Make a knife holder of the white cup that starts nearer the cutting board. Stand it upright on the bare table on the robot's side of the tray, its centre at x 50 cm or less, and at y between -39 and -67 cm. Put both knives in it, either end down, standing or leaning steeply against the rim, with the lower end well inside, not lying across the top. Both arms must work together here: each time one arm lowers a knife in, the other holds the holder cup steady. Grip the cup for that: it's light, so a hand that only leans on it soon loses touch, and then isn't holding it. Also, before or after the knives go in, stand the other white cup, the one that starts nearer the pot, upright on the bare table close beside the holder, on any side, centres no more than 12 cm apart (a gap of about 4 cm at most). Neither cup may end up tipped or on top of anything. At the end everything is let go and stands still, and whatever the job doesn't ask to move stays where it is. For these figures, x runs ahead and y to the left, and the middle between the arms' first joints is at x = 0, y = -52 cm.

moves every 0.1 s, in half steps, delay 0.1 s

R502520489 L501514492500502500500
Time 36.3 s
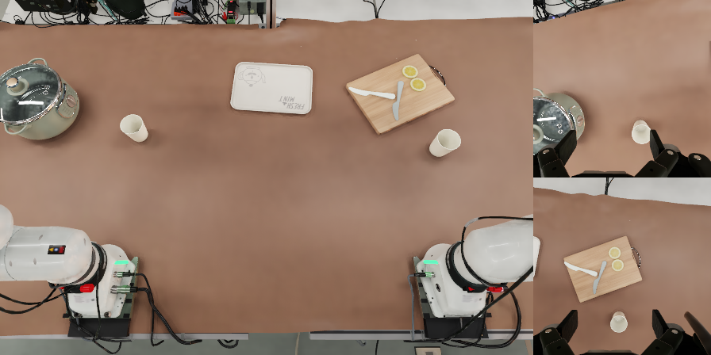C569 R643637425501599511600498510090e635594302 L371660429495600506598506481089e371594305

R502538479498498501500 L504528485500504500500
R504562465 L505544476499508498500
R503574450499496498500 L507552465499510498500
R504574442500494500500 L507550460499512498500
R505574434500492500500 L510550453499512498500
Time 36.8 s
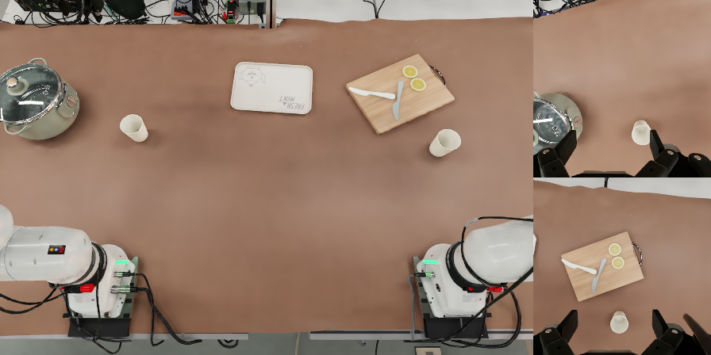C569 R643647423501600508600498510090e635593299 L372668428495600505598506479089e371594305

R507574430500492500500 L511552447499514498500
R507576430499492498500 L511554444500514497500
R508554444502494499500 L509538456502512499500
R509554446502494499500 L510538453500512497500
R511558444502494499500 L510540453500512497500
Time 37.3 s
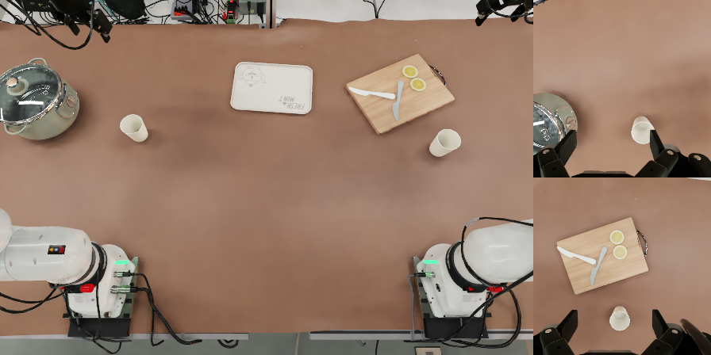C569 R643661415500600506599499512090e635590291 L373679422495600504596506473089e371592301

R513568440500492497500 L512550449500514497500
R511552452502494496500 L511536457502510496500
R512554449502494496500 L511540457502510496500
R512556446502494496500 L512542456502512496500
R513566440500492497500 L513550450499514496500
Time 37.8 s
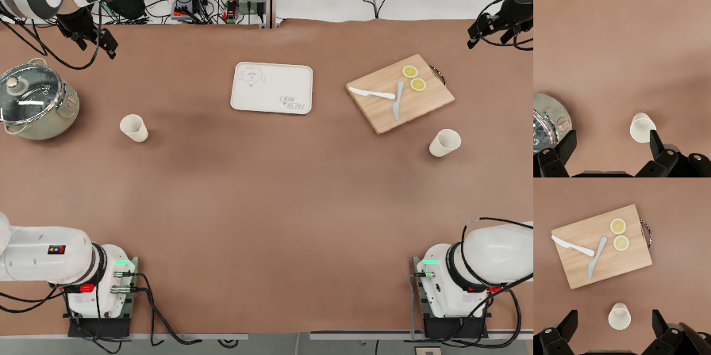C569 R643673408500600505599499514090e635589286 L374688416495600503594505467089e371591298

R514548452502494499500 L512536459499510496500
R514552452503494498500 L513536458499510496500
R515554449503494498500 L513538458502512496500
R513566443500492497500 L515546454502512496500
R511548452500492497500 L513534460502510496500
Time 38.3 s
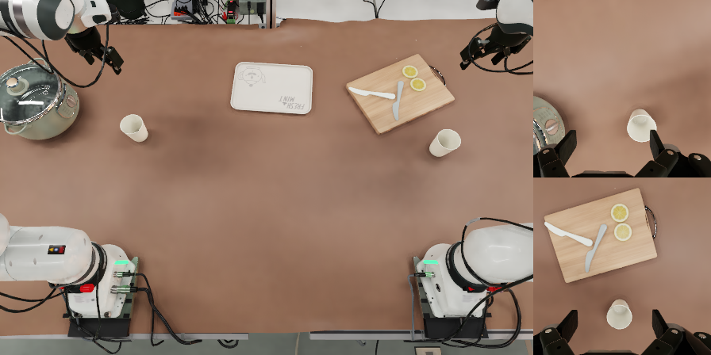C569 R644686400500600503599500516090e635588282 L375698411496600502592505462089e371591297

R514550452502492496500 L513536458501510494500
R514552452503492498500 L512538456501512494500
R517562445503492498500 L514546452501512494500
R515546454503494498500 L513534460502510496500
R514548452500494497500 L513536458502510496500
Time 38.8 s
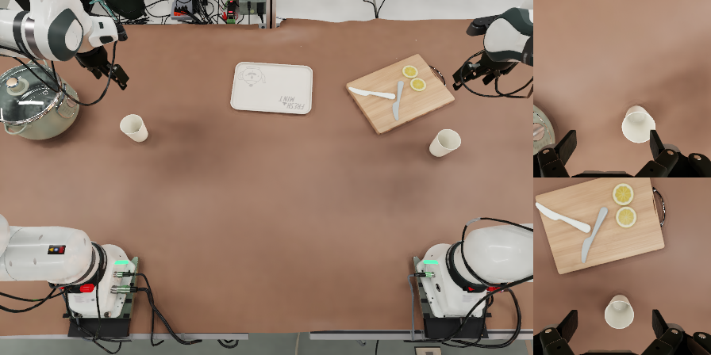C569 R644699393500600502598500519089e635588281 L376708405497600501590503456089e371590296

R513552450500494497500 L513538458502512496500
R512562446500492497500 L515546454499514496500
R513546458503494498500 L514532462499510496500
R514550455503494498500 L514534462499510496500
R515554454503492498500 L514536465502510496500
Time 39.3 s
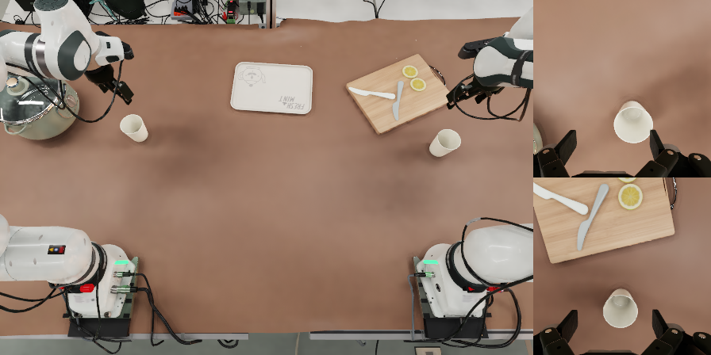C569 R645711386499600500598500521089e635588280 L377718399497600500587502451089e371590296

R516560451500492497500 L515542464502510496500
R516546461500494497500 L513534470502508496500
R515542466500494497500 L512530473499508496500
R514538475500494497500 L512524479499508496500
R515538476500494497500 L512522483499508496500
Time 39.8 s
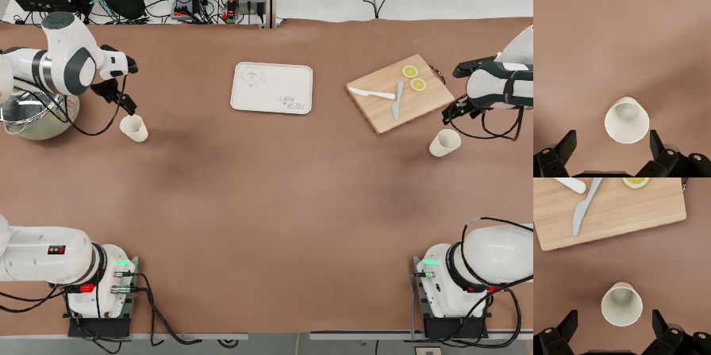C569 R645721378499600500597501523089e636588281 L377725394498600500585502447089e372590296

R514536479500494497500 L514522485502506496500
R514532482500494497500 L513520488502506496500
R515526486502494499500 L513518488502506496500
R514520489502494499500 L512516489500506497500
R514518489 L511514492
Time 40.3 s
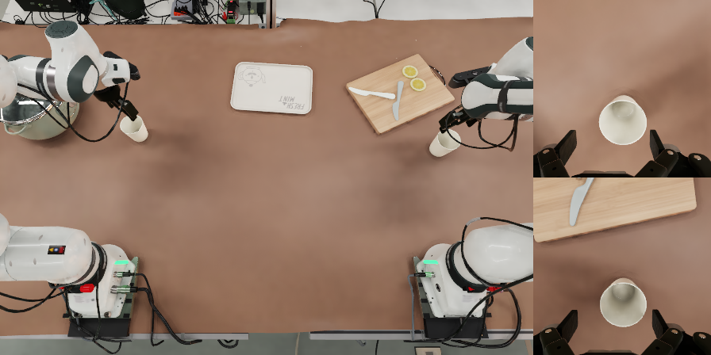C569 R645727375499600499597501524089e636588282 L378728391498600500584502445089e372591296

R513518490 L511512492
R512518489 L511512492
R511514492 L510510493
R511510494 L508508494
R510504497 L508504497
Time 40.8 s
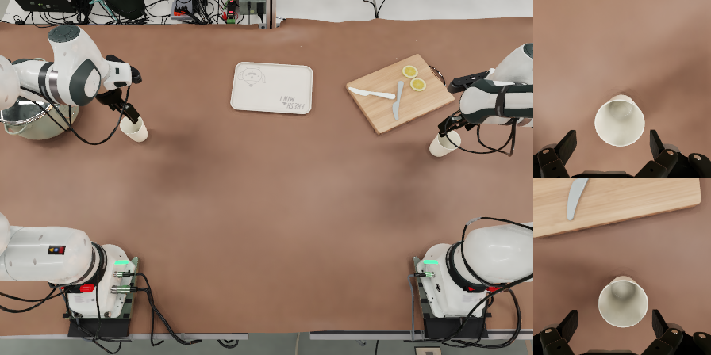C569 R646730373500600499597501525089e636589283 L378730390498600500583501445089e372591297

R512502499 L508502497
R512502499 L508502497
R512502499 L508502497
R510502497 L508500497
R506500498 L506500498
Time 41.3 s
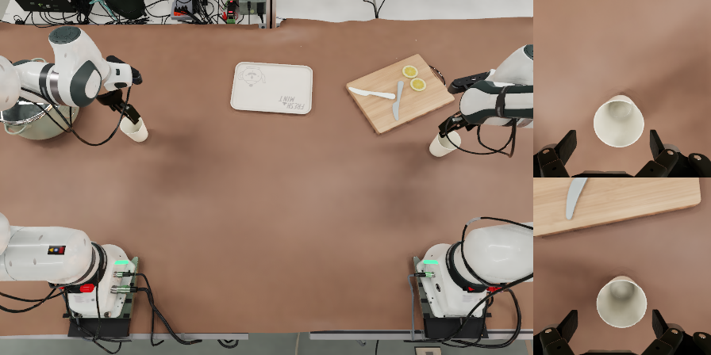C569 R647731373500600500597501526089e636589283 L379731390499600500583501444089e372591297

hold
hold
hold
hold
R502516499 L499514498
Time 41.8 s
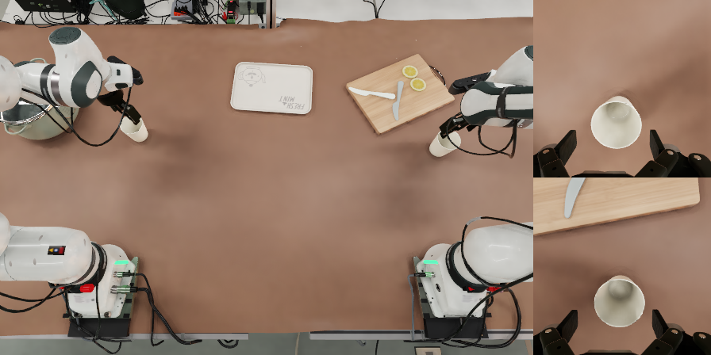C569 R647731373500600500596500526089e636589284 L380731390499600500582501443089e372591297

R502534499 L498532497
R504552499 L498550497
R504566499 L498564497
R506568501 L496566498
R504566502 L496564501
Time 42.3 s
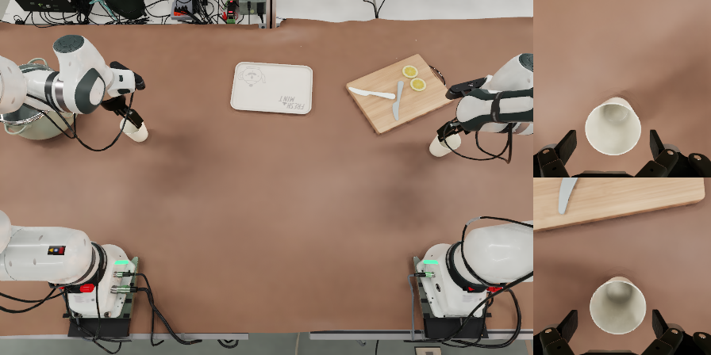C569 R648737372501600501596499527089e636589288 L380737389500600501582500443089e372592300

R502554503 L494552502
R500542503 L494542505
R498526504 L494526505
R498512507 L492512506
R496504508 L493504508
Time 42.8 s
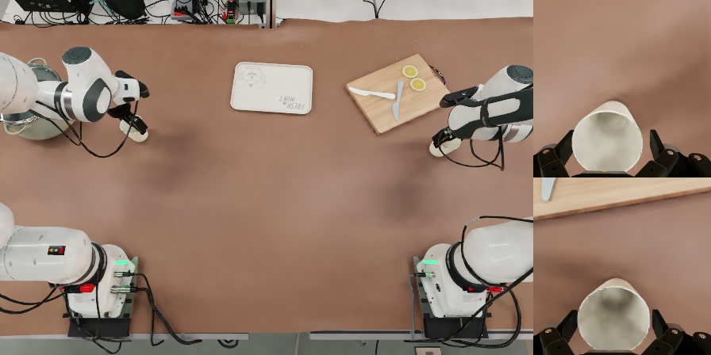C569 R649746372502600500596498528089e636592296 L380745388501600500583499444089e372595307

R496500508 L493502508
R496500508500504503460 L493502508500502503460
R496500508500504503460 L493502508500502503460
R496500508500502503460 L493502508500502503460
R495502506498502501460 L495502506500502503460
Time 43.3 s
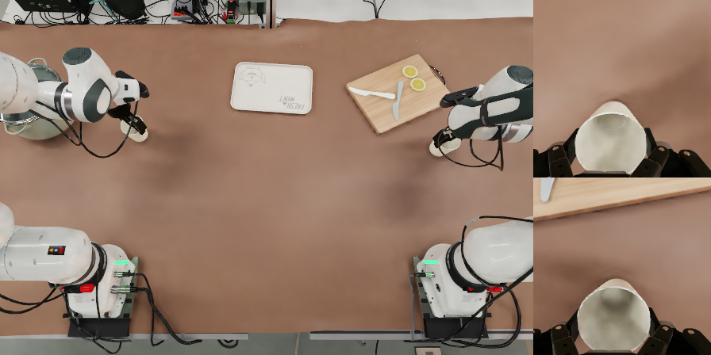C569 R649746372501600500596499527078e636592297 L380745388501600500582500443078e372595307

R496502505498500501460 L496502505498500501460
R497502502498500501460 L499502506498500501460
R497502502
hold
hold
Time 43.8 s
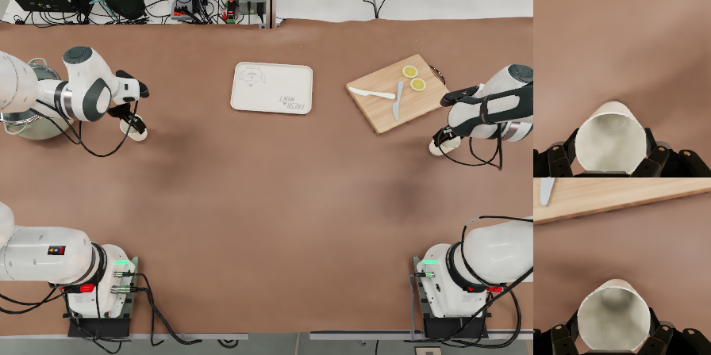C569 R649746373500600500597500526078e636592297 L379745389500600500582500442078e372595307

R497502500
R497478500 L500484500
R496456498 L499466498
R477422500 L505436496
R457392499 L510408490500504500490
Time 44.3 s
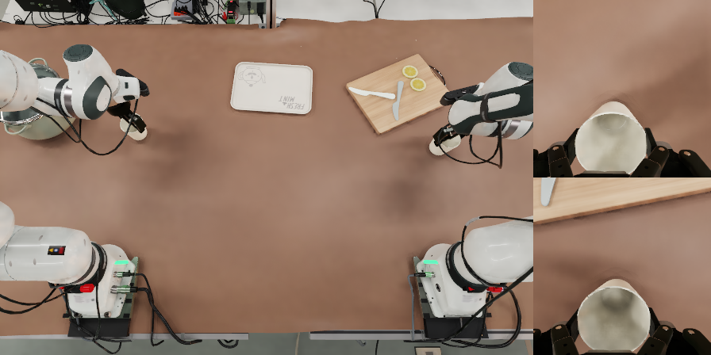C569 R648745373500600498596501526078e636592296 L379744390500600500582500443078e372595307

R432404496 L530410480502512499490
R414428492505502496490 L549422469502520499490
R408458486505504496490 L563442461500528497490
R434482482502504496490 L552464459500524497490
R437492479 L549478456500524497490
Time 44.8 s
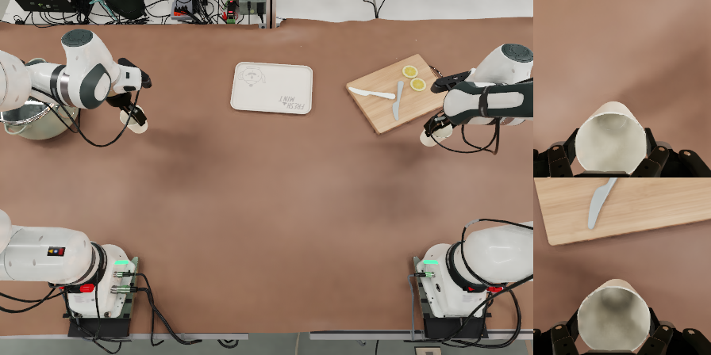C569 R634733376499600499596502528078e634589287 L385733390499600500577501437078e373592300

R436494481502504496490 L550484453500526497490
R424494482502504496490 L556486451500530497490
R440494483502504496490 L543484458500524497490
R438494487502504496490 L545484457500524497490
R434496489503506498490 L545482457502526496490
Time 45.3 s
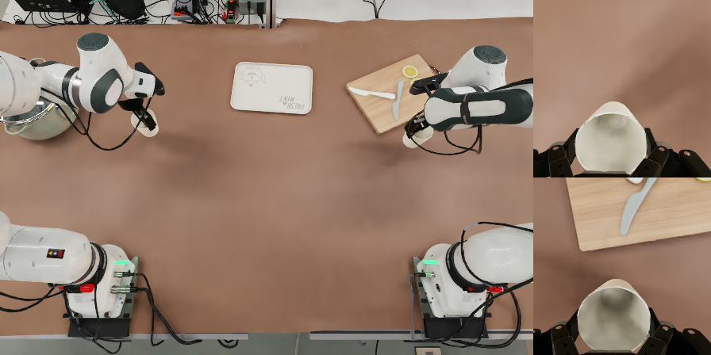C569 R619733374499600499596501528078e631589287 L395733387499600499568500427078e375591298

R422496493503506498490 L553482453502530496490
R439496495503506498490 L542482459502524496490
R434496502 L546482458502524496490
R429498505 L549482459502526496490
R419500508 L554484455502530496490
